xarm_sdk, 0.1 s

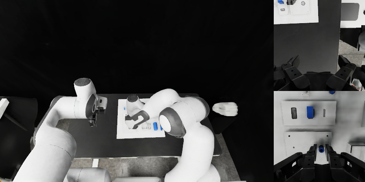R 454 16 40, 2 -2 -100, 3 -100 2, 20. L 331 247 307, -2 1 -100, -100 1 2, 85. Camera -111 21 1093, 65 -3 -76, -2 -100 2
right.set_servo_cartesian([454.0, 16.2, 40.5, 179.1, -1.1, 1.7])
right.set_gripper_position(200)
left.set_servo_cartesian([331.3, 246.5, 307.3, 179.1, 0.6, -90.7])
left.set_gripper_position(850)

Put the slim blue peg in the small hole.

right.set_servo_cartesian([451.4, 13.0, 44.5, 179.4, -0.9, 1.2])
right.set_gripper_position(222)
